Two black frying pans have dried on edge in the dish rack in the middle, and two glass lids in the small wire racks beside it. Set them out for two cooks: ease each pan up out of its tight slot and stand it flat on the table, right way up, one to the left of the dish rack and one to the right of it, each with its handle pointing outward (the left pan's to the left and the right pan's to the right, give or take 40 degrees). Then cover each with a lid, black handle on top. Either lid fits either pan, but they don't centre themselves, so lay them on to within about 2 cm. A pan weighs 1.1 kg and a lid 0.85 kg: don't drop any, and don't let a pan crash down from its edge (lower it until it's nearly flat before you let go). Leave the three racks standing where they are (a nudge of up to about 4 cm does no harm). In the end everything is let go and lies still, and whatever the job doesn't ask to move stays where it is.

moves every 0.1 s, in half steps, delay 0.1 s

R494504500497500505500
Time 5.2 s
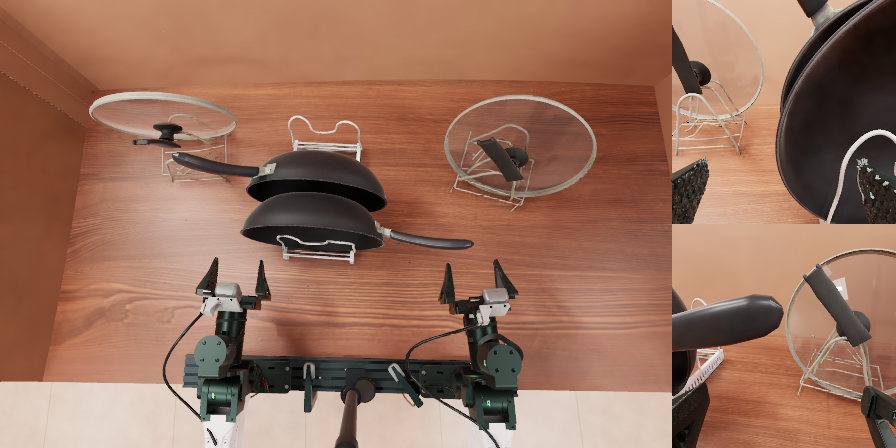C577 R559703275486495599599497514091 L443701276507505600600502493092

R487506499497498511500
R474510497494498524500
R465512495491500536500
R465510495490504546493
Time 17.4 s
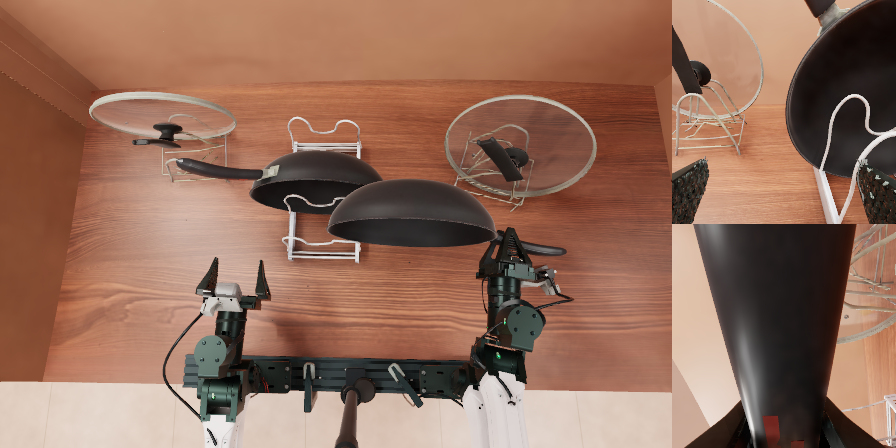C577 R573697291517496598477597508029 L443701276507505600600502493092

R492356488549490536490
R492356488547490537490
R491356488547490537490
R490356486549490536490
R490356486549490536490
R492356486549490536490
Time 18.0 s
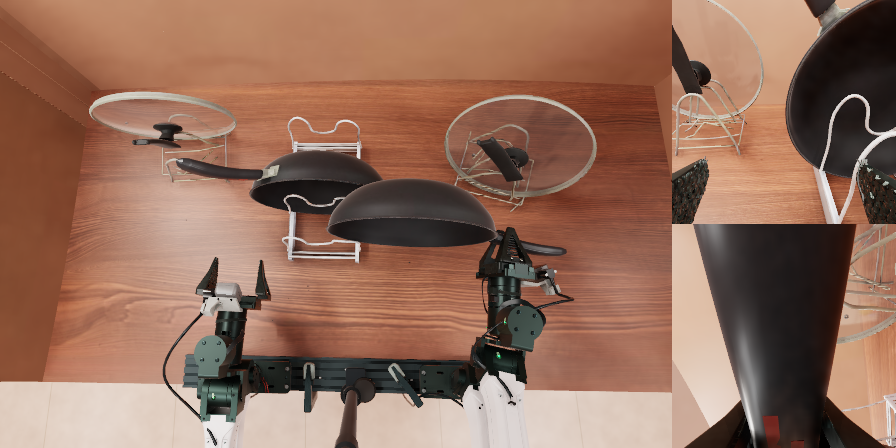C577 R573696291517496598477597508029 L443701276507505600600502493092

R492356486549490536490
R500500500500500500490
hold
R500490500
R497464497514498513490
R495454497520498519490
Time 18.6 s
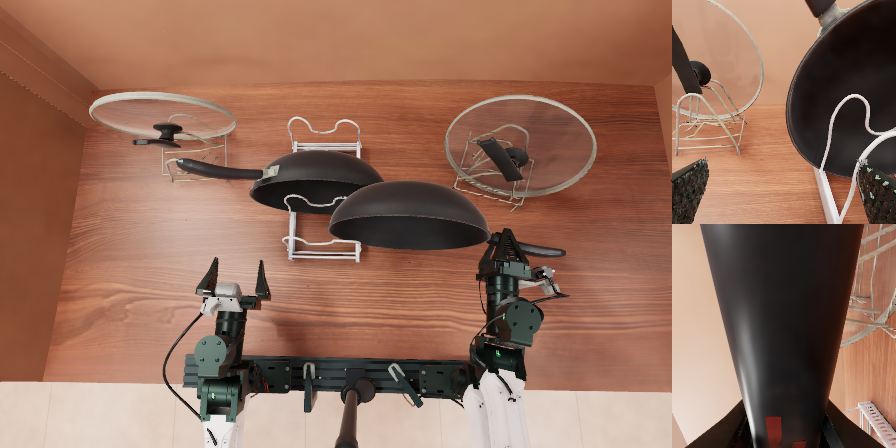C577 R574702291518502598486599501029 L443701276507505600600502493092

R495452497521498523490
R495452497521498523490
R498410494534496532490
R500370494549496543490
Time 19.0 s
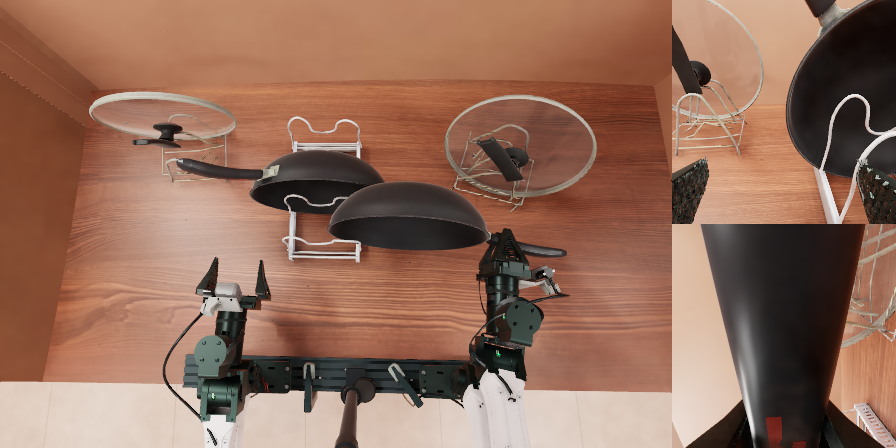C577 R574702291518502598487599500028 L443701276507505600600502493092

R500350492554494547490
R498354492554494547490
R498356492552494546490
R499338490558494546490
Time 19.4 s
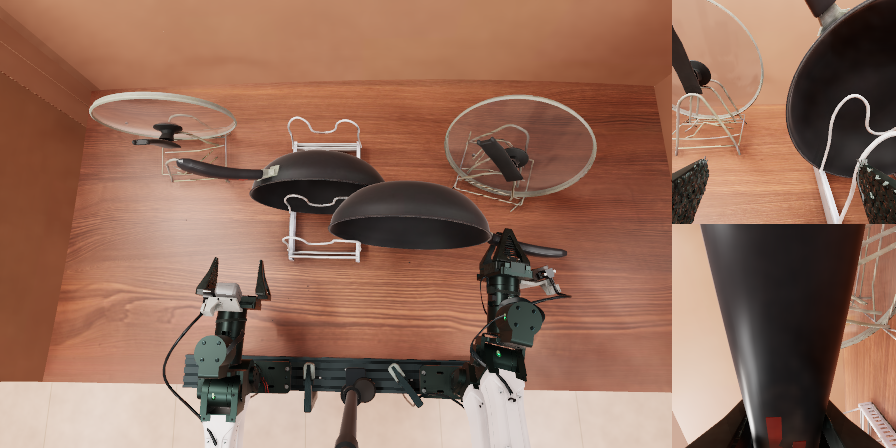C577 R574701291518500598484599502028 L443701276507505600600502493092

R499342490555494543490
R499344490555494541490
R497346490554494539490
R497348490552494538490
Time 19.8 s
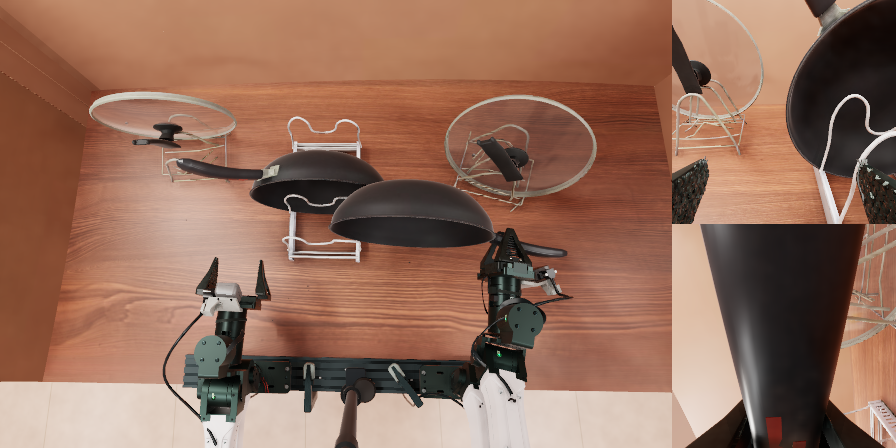C577 R575700291518499598481598504028 L443701276507505600600502493092

R497352490551494536490
R497352490551494536490
R497354490549494536490
R499354490549496536490
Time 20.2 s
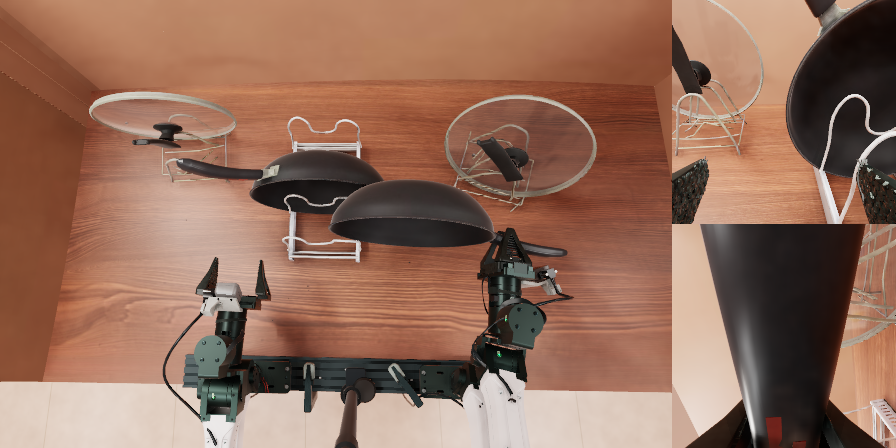C577 R574699291518499598481598505028 L443701276507505600600502493092

R500354492551496536490
R500354492549496536490
R500356492549496536490
R500356492549496536490
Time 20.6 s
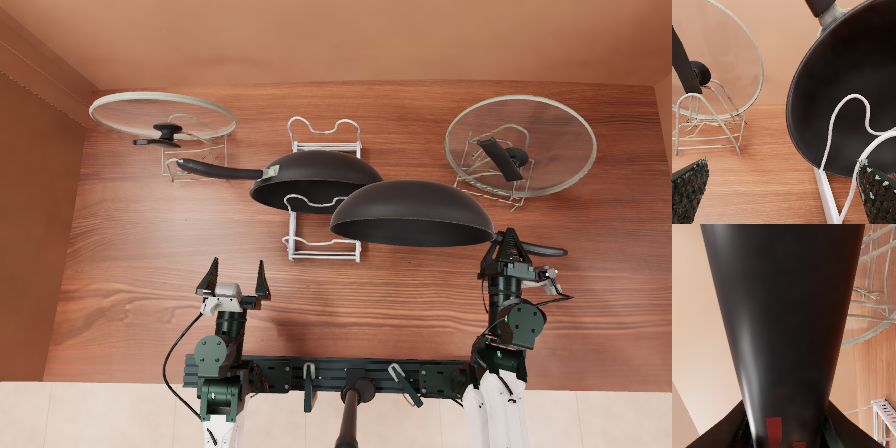C577 R574699291518498598481598505028 L443701276507505600600502493092

R500358492549496536490
R500358492549496536490
R500358492549496536490
R500358492549496536490
R499358490549496536490
R500358492549496536490
R500358492549496536490
R500358492549496536490
R500358492549496536490
R499354490550494538490
R499360488548494539490
R499390488540494539490
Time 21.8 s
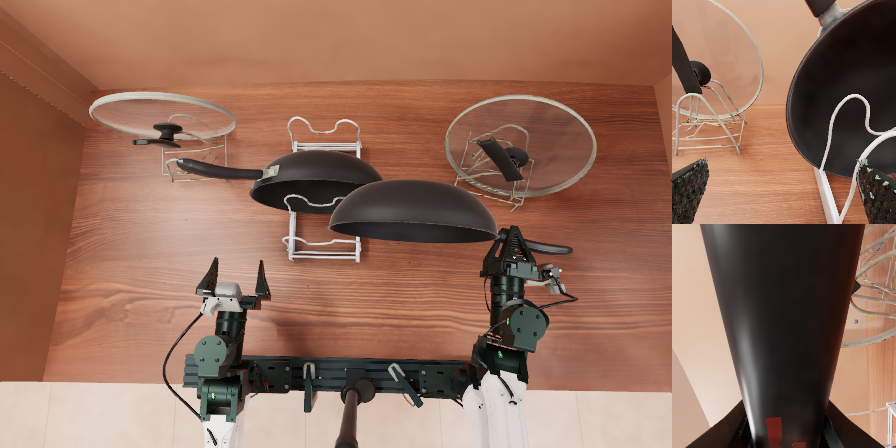C577 R574689291517487598481597516028 L443701276507505600600502493092

R500428492527494538490
R503452495518494536490
R505456495515496533490
R507456494515498533490
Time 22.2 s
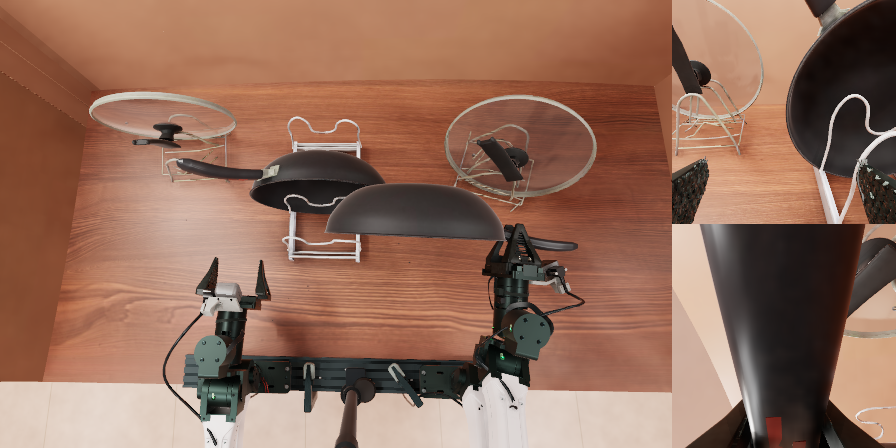C577 R573685291515483597479596520028 L443701276507505600600502493092

R509456495516498535490
R509454495516500535490
R509454495518500535490
R509454494518500535490
R511454495516500535490
R511450493518500535490
R510446491520498536490
R510446491520498536490
R508446492520498536490
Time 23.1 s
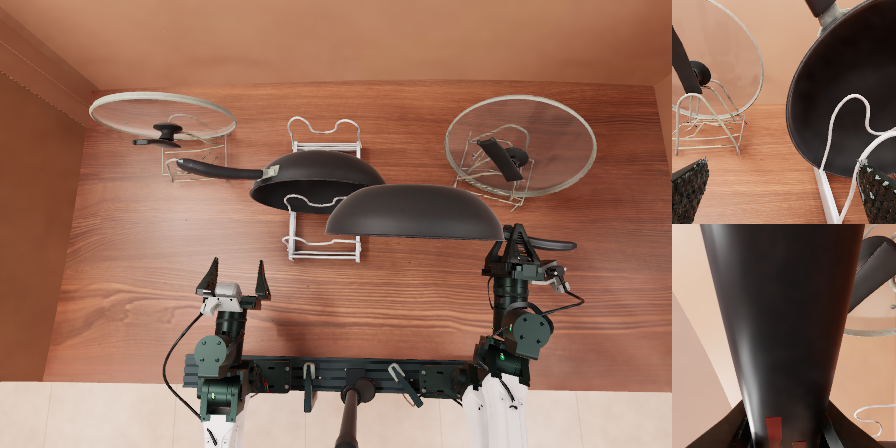C577 R573685291514483598478596520028 L443701276507505600600502493092

R508448492520498536490
R508446492520498536490
R508448492520498536490
R508450492518498535490
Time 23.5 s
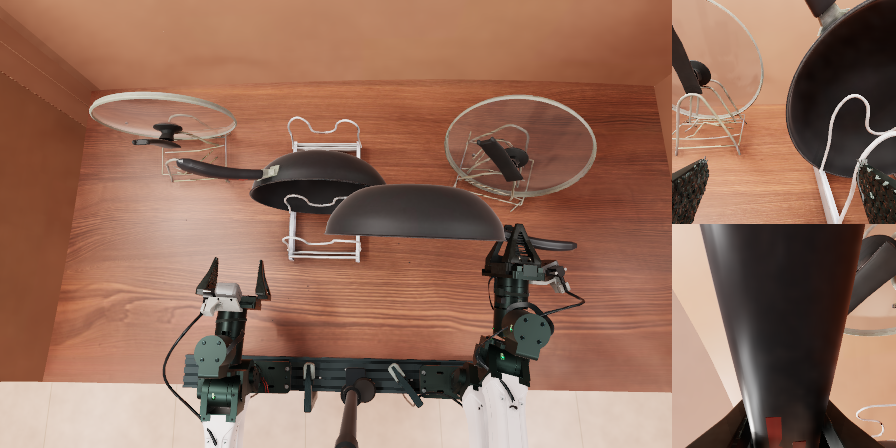C577 R573685291514483598477595520028 L443701276507505600600502493092

R508450492518500535490
R508448492518500535490
R509450494518500535490
R511450493518500535490
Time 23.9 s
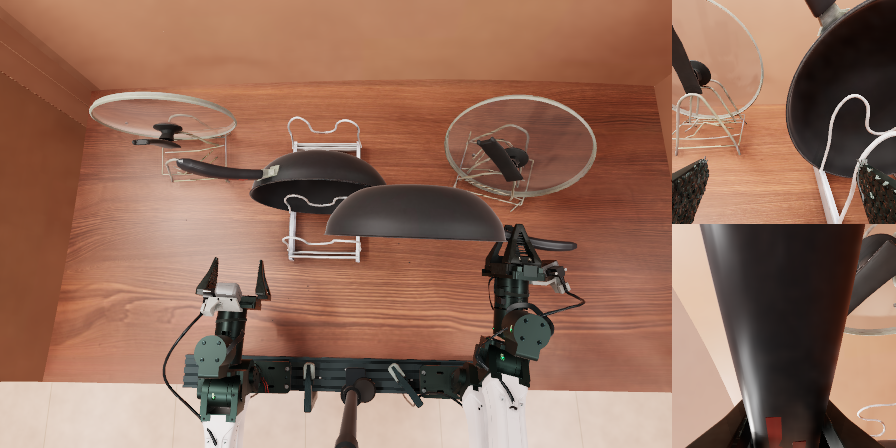C577 R573685291514483597477595520028 L443701276507505600600502493092

R512450492518500535490
R511450493518500535490
R509450494518500535490
R509450494518500535490
R500500500500500500490
R500500500
hold
R502498499502498516490
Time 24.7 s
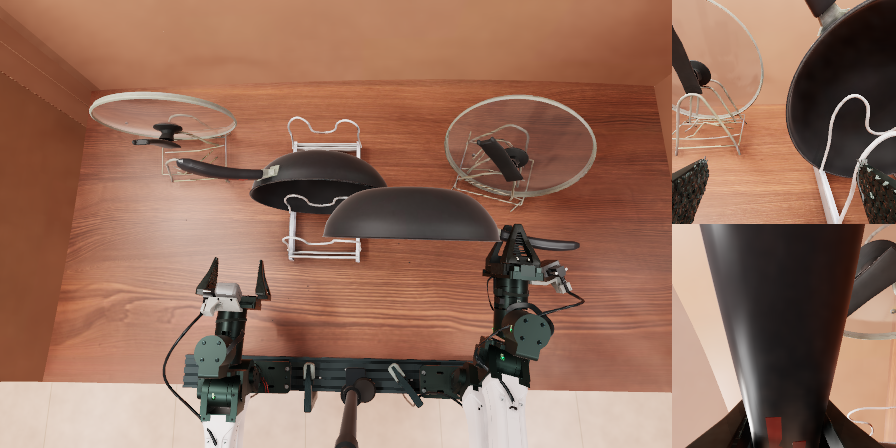C577 R572685291512483598489598519028 L443701276507505600600502493092

R506494498503500526490
R506494498505498532490
R506494498505498532490
R504494499505498532490
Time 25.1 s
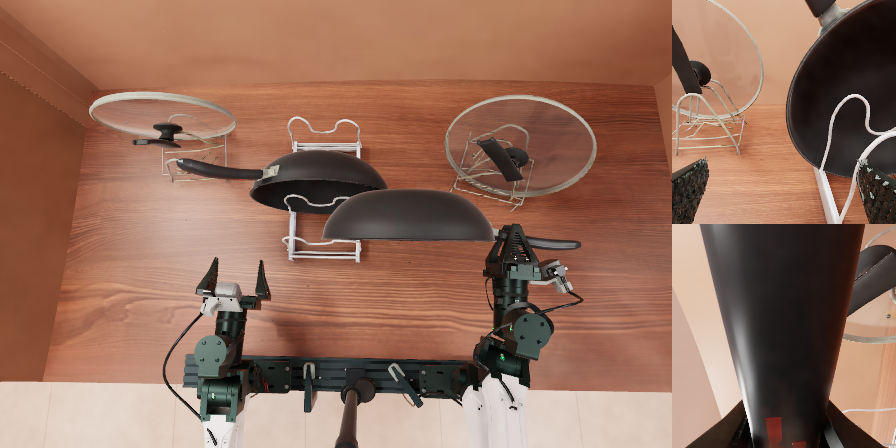C577 R572686291512483598491598518028 L443701276507505600600502493092

R504494499505498532490
R511472501509500535490
R517450502515502539490
R526452503513502540490
R536450505511500541490
R558454507505500542490
R571460510499498542490
R572470512490494540490
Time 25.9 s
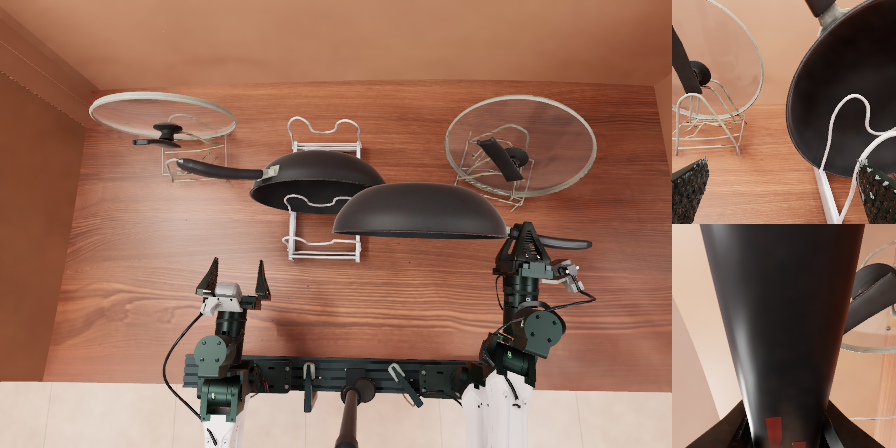C577 R581684292516487598489598515028 L443701276507505600600502493092

R563480512485488537490
R532492504478478535490
R505500495474470534490
R477506490471462531490
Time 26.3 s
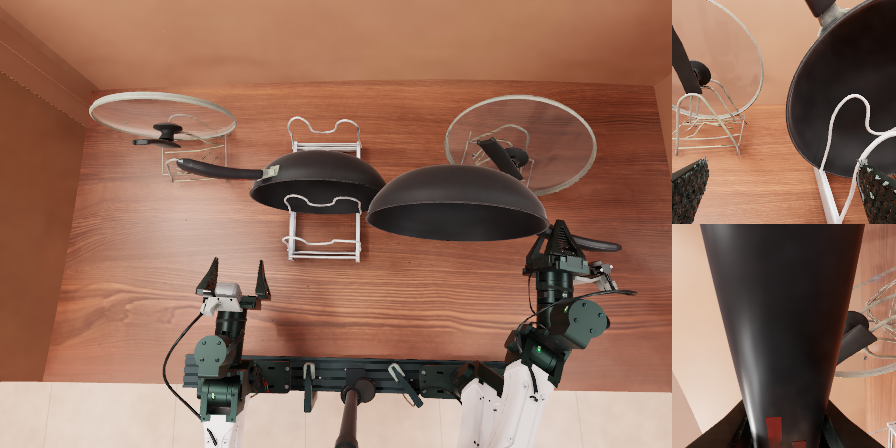C577 R593688291518506598481598497028 L443701276507505600600502493092

R462506490471458529490
R461508492470458527490
R463510493470462527490
R464514495472464526490
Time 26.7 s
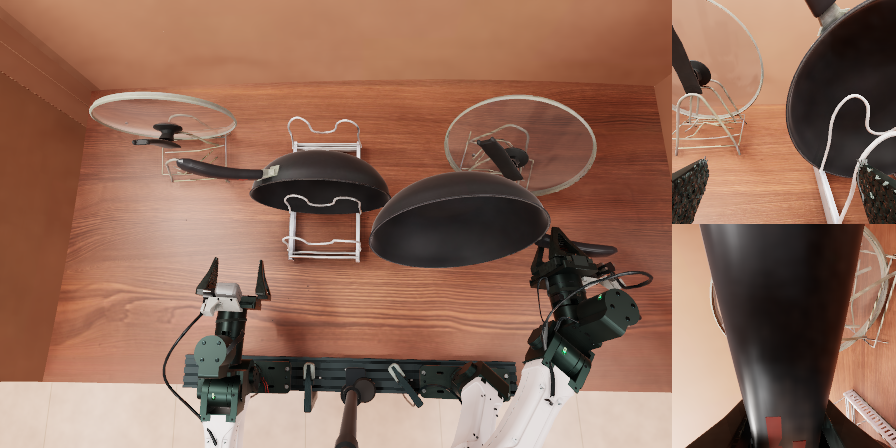C577 R592695288505531595478593471028 L443701276507505600600502493092

R464516497472466526490
R462520498471466529490 L501492504500500494500
R463520500472468528490 L504486507501500489500
R463518502475470530490 L509468518502500477493
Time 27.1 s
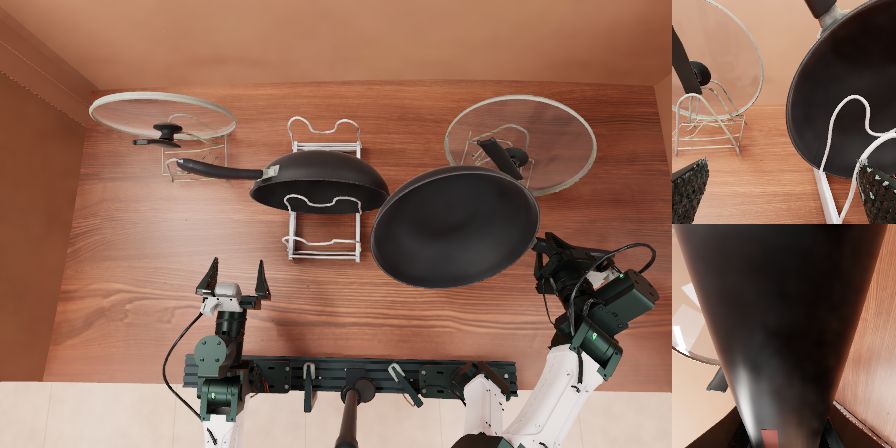C577 R593702286497552585482584448029 L443701276507505600600501493092

R461518502475472530490 L514450527503500466493
R455516502473470532490 L512436536503498458491
R454516504474472534490 L511430539504496453494
R452518507474472534490 L510430543505494449492
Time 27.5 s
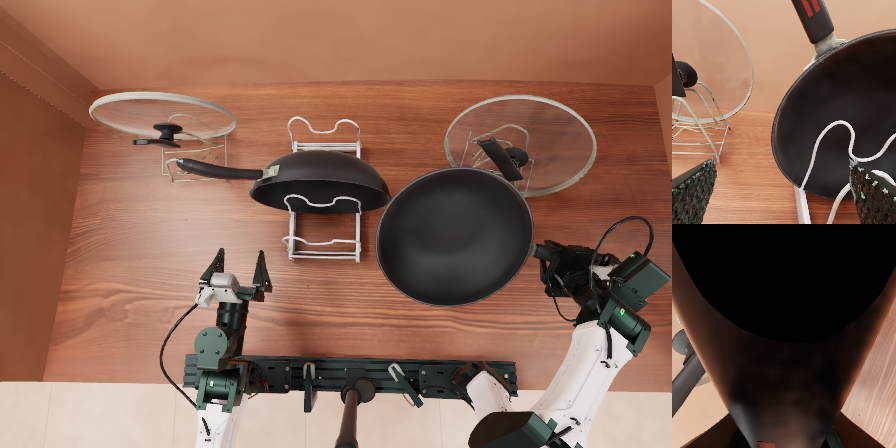C577 R596711283494573568489567426029 L445694281510503600599486491082

R449524503472476535490 L510430545505494449494
R448530500468478536490 L511430547507494448492
R447532496466480536490 L511430549507494448494
R447534494466484536490 L512432553507494448492
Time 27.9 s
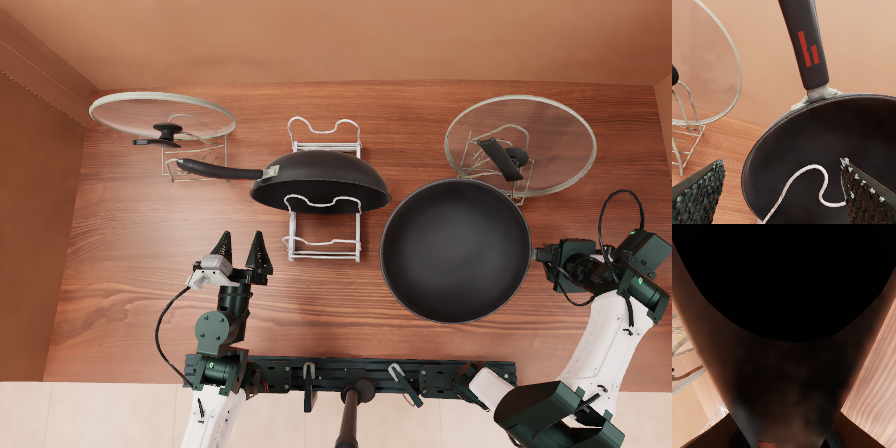C577 R599717281491588547500547412029 L448684289509498600592463491071

R446532492466486536490 L511436549507494450495
R441522495476490535490 L506450536507496463500
R439520496479494537490 L503462532505496472500
R436516493481496536490 L501464533507496479500
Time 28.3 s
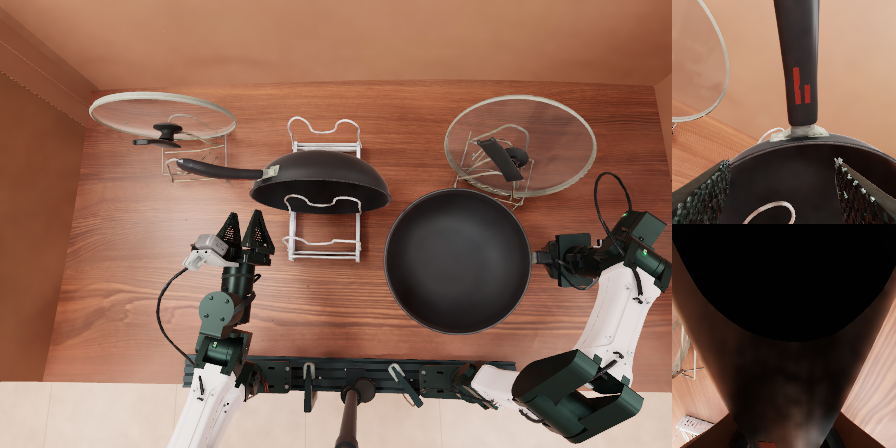C577 R602723279491596527507527404029 L449678297507496600582443492065

R433518491479498539490 L503466534506496484500
R431518490481498538490 L504472530505498488500
R431516490484500540490 L502472524506498490500
R430512488488502541490 L502474516504498493500
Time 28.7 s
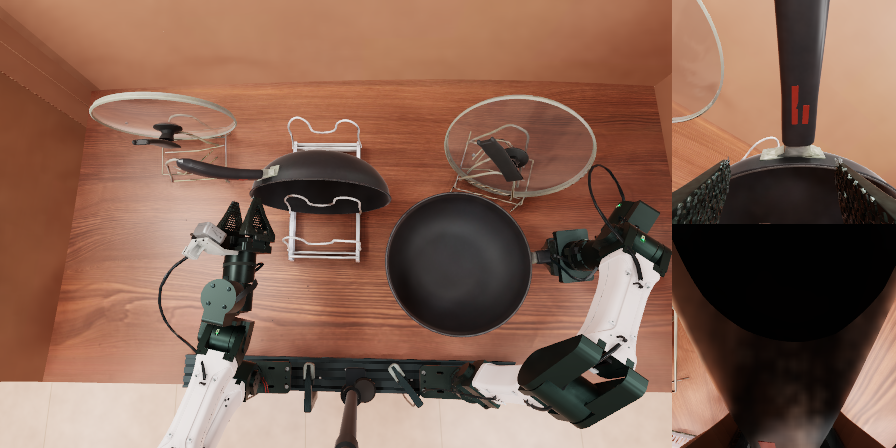C577 R603725279492598518510518402029 L449676302506495600578438492065

R430510488488502539490 L500476515505498495500
R428512488486502539490 L500476516505498496500
R428514486483500538490 L501480520
R429516484481500538490 L499480521
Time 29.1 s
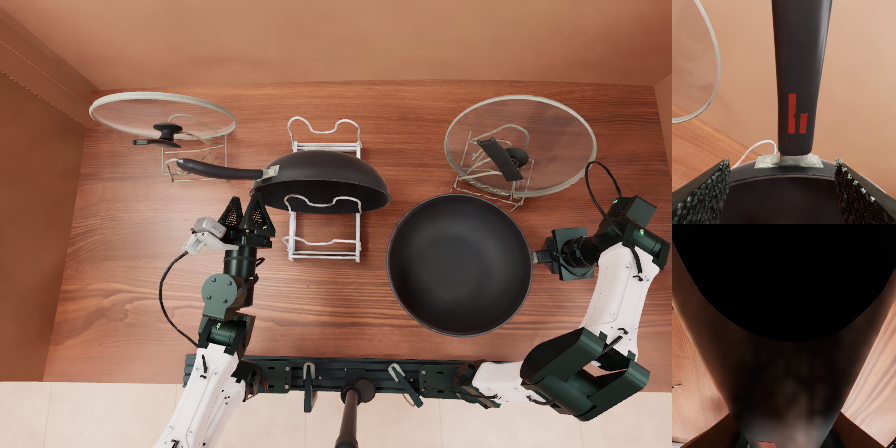C577 R603726279493599513510514402029 L450675304505495600577437493065

R429514484486502539490 L498478517
R429510484490502538490 L499478511
R429506484492502539490 L500478506
R427506485492502539490 L499478504
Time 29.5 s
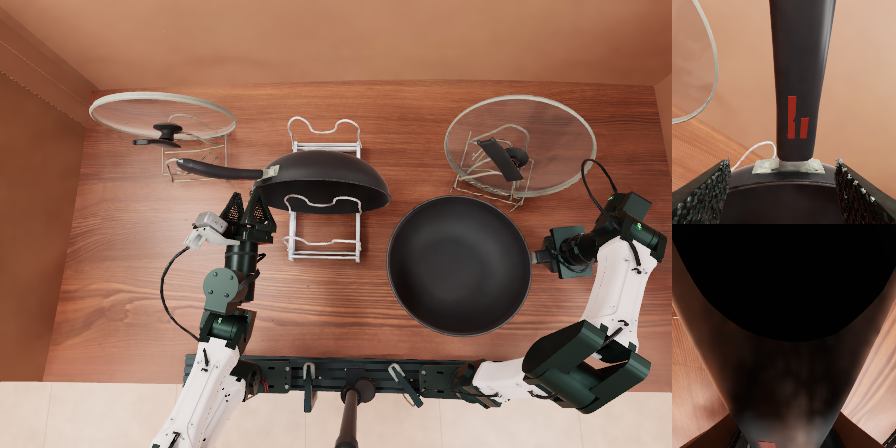C577 R604727279494599510510510401029 L450675305505495600577437493065

R428506486492502539490 L499478504
R425506485493502541490 L499478504
R425506485493502541490 L499478504
R425506483493502541490 L499478504
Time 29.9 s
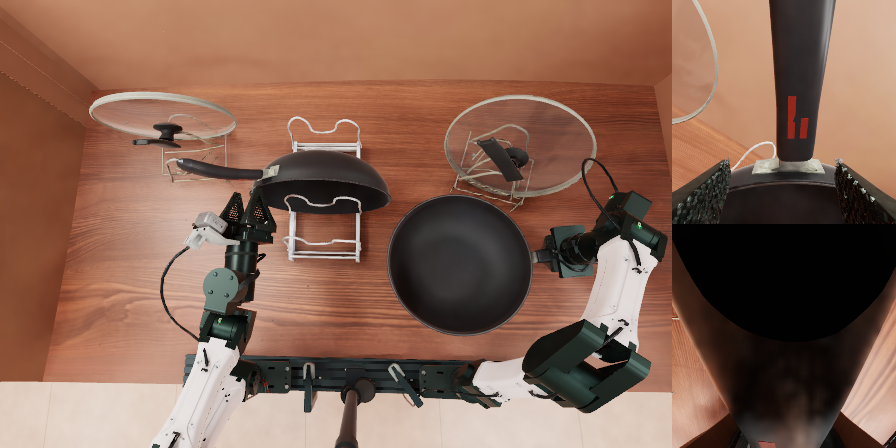C577 R604727279494599510510510401029 L450675305505495600577437493065

R425506483493502541490 L499484504
R425506483493502541490 L501492504
R425506483493500541490 L501498502
R425506483493500541490
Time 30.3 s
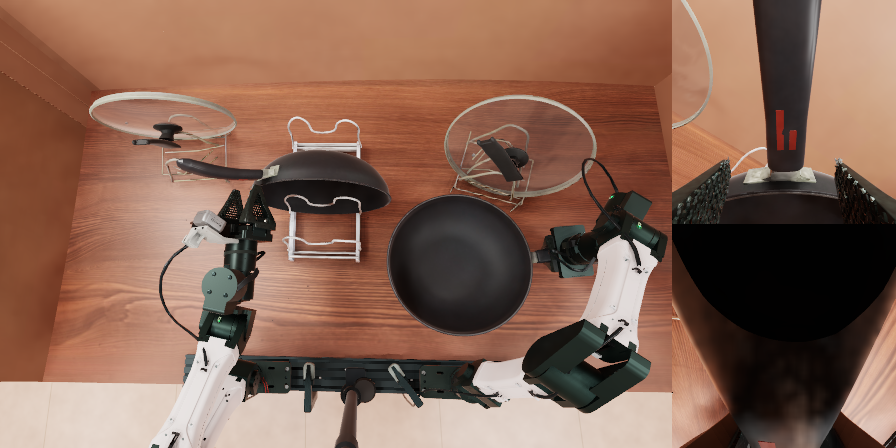C577 R604727279494599509510510401029 L450673306505493600577437491065

R431504490496500538490
R434502493499502535490
R436502493499502535490
R436502493499502535490
R436502493499500535490
R436502493499500535490
R436502493499500535490
R436502493499500535490
R436502493499500535490
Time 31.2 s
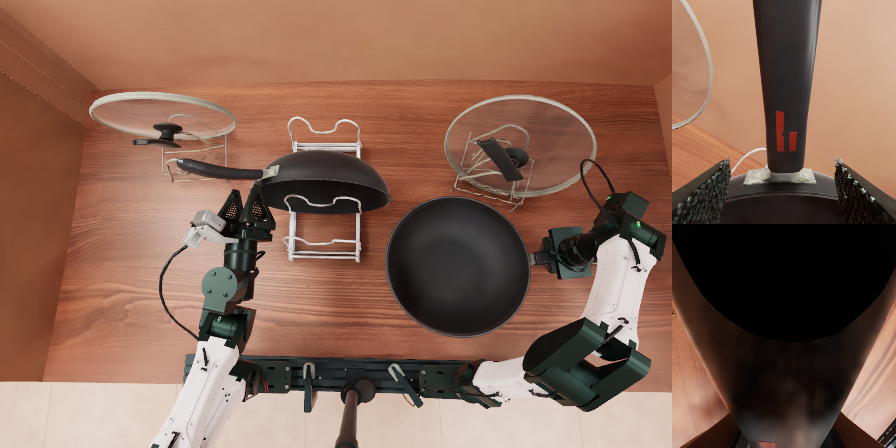C577 R602727278491599507509507401029 L450673306505493600577436491065

R438502494501500535490
R448502500502502531490
R460504505504502524490
R466504503503502520490
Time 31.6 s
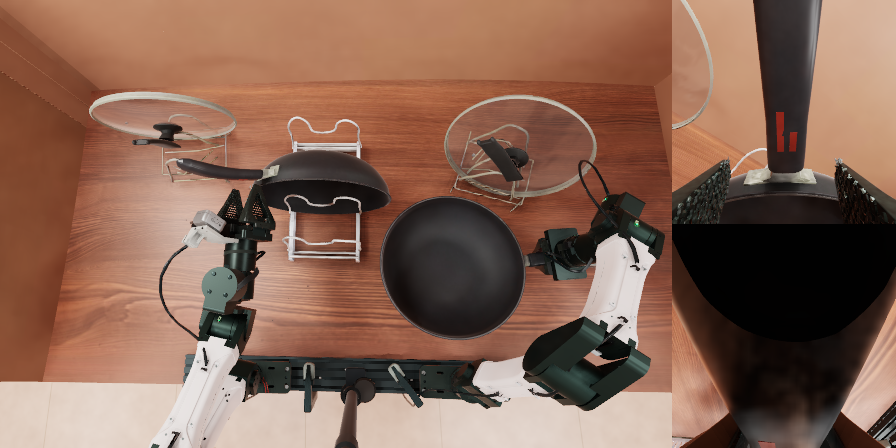C577 R599727277485599505509507401029 L450673306505493600577436492065

R467504501503502520490
R469504500503502520490
R469504500503502520490
R469504500503502520490
R469504500503502520490
R469504500503502520490
R471504500503502518490
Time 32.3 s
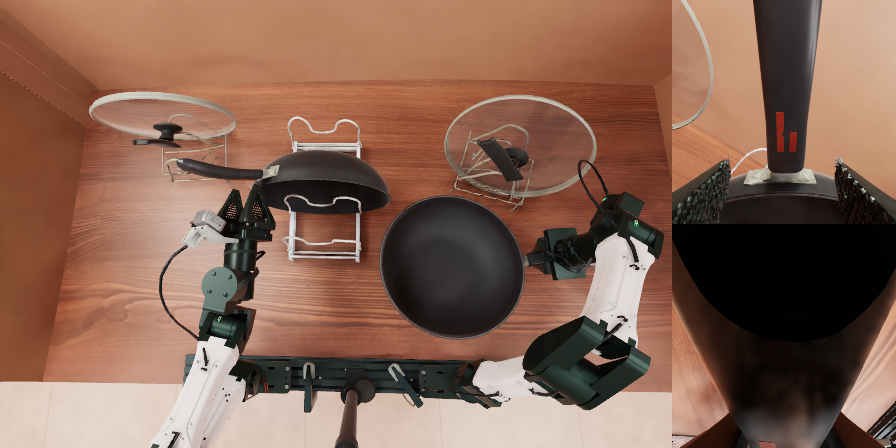C577 R598727277484599506509507401029 L450673306505493600577436492065

R475502499502502516490
R482500501501500510490
R488500501502500508490
R490500501502500506490
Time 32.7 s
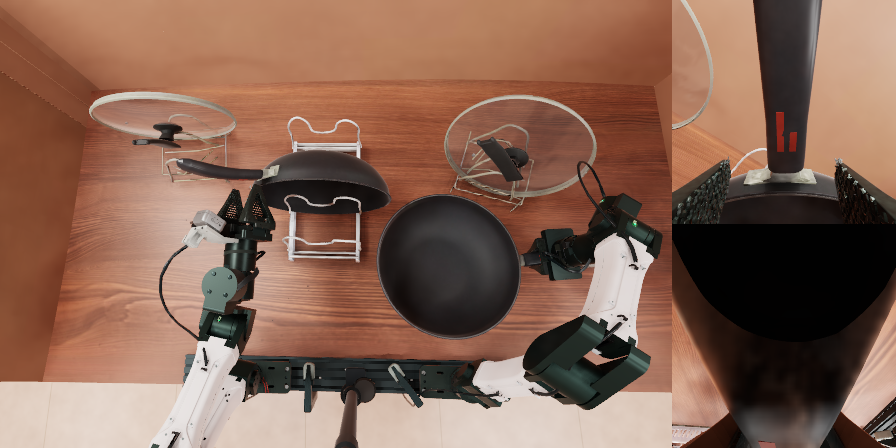C577 R596728277480598506508508401029 L450673306505493600577436492065

R490500501502500506490
R490500501502500506490
R490500501502500506490
R490500501502500506490
R490500501502500506490
R490500501
R494500500
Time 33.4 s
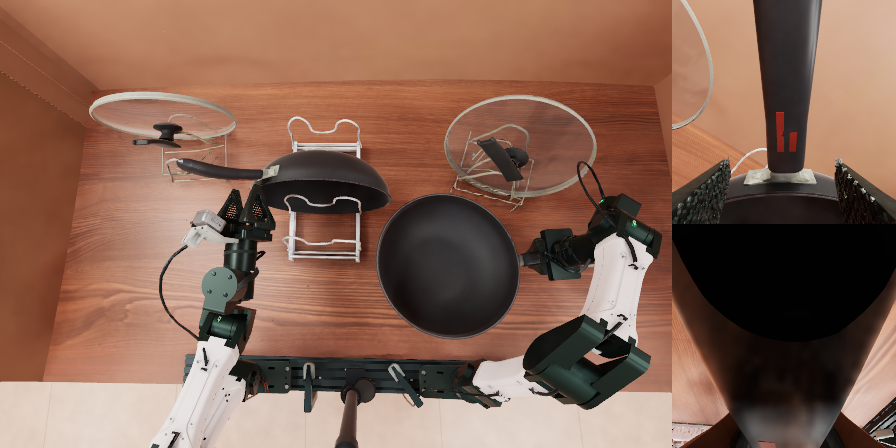C577 R595728277478597507508508401029 L450673306505493600577436492065

R496500499
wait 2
R511520501503498495490 L502498531
R525542501505494486490 L504496561
R527540501504494484490 L505502557498502499500
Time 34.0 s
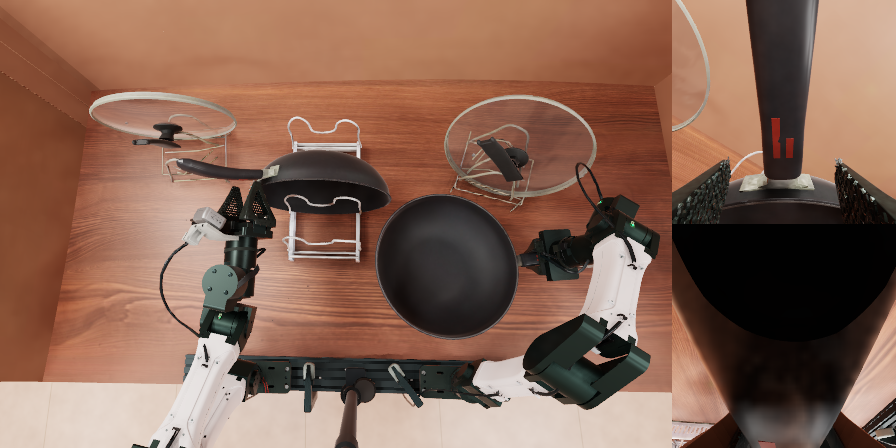C577 R595731278478597508509510401029 L451671310505492600577436491065

R528540497502494483490 L502506545
R525544493502494483490 L500500539
R523548494502496485490 L502498529499504498482
R523544492500498485490 L501502512498504499482
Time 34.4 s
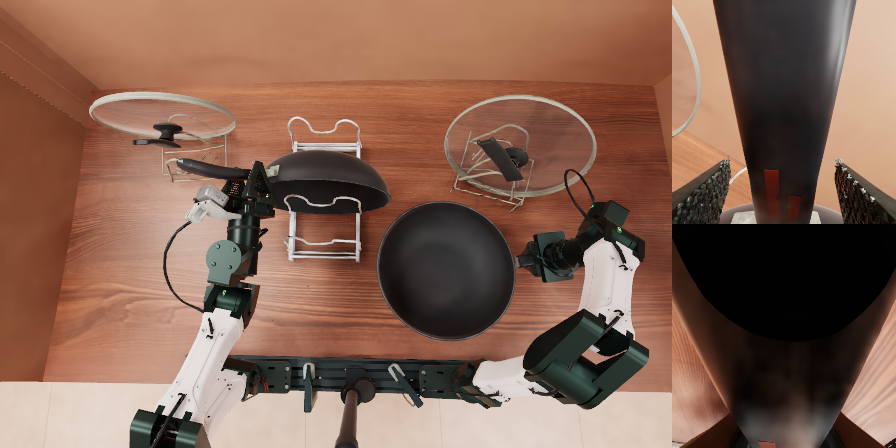C577 R597739278484598511513513402029 L450672318504493600576436493056

R518536491499500490490 L502500501498504501460
R515534494500500492490 L502498501498504501460
R526528489494500485490 L502508483502502501470
R537522484488500478490 L499518467504502501472
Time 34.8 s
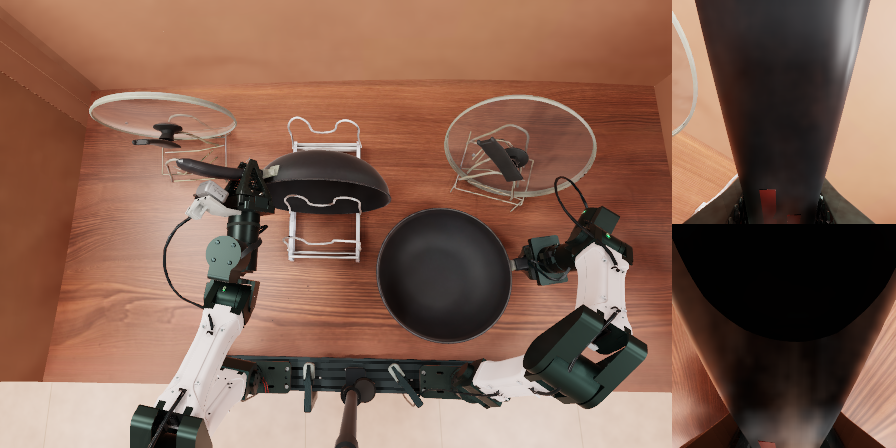C577 R598743277486598511515513402029 L451671318504492600576436492029

R549518481484500473490 L500508461509502502472
R560522475481500468490 L502496462511502501472
R564520474480500464534 L496466470515502494490
R566520476479500462534 L491436474522502488490
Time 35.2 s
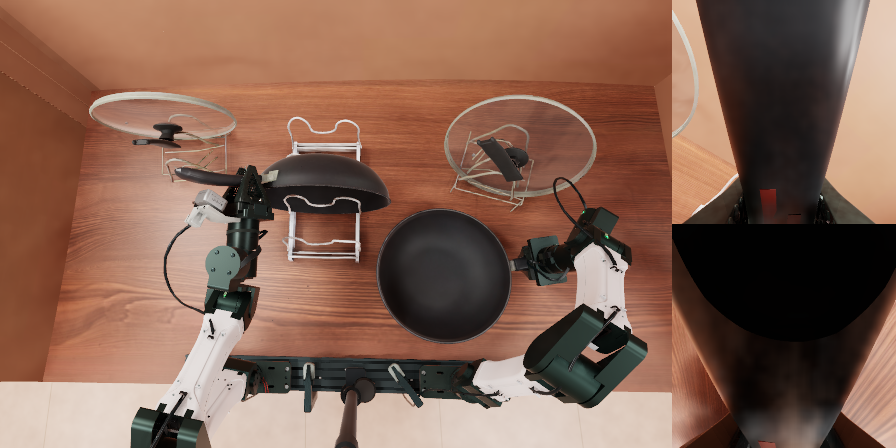C577 R598744277486598511515513402032 L450671315504488599576435489029

R568520475479502462526 L489424474525502485490
R570504475479502462500 L487406466531502483490
R568488475479502462500 L481386460536504480490
R568460482483498459500 L481388460536504480490
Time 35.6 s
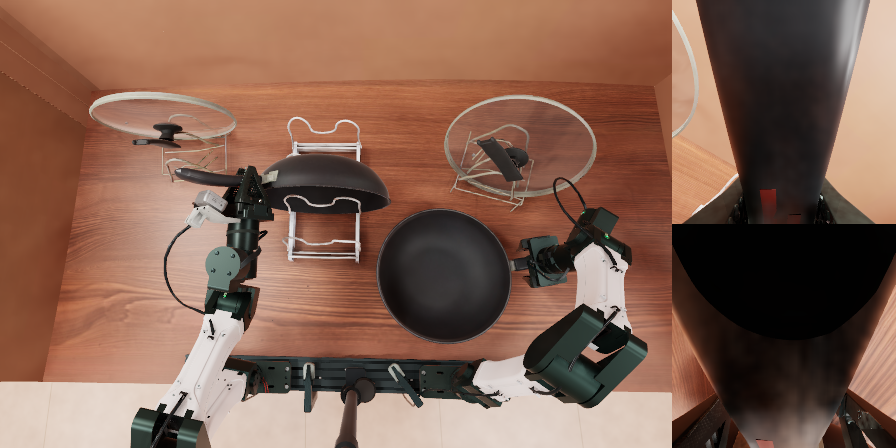C577 R597743276485598509515511402061 L450671315505488599575435489029

R572436491487496454500 L483390459536502480490
R573446495489496453500 L489392461536504480490
R570452506497486443500 L491394461534504480490
R565460509497476435500 L491394461534504480490
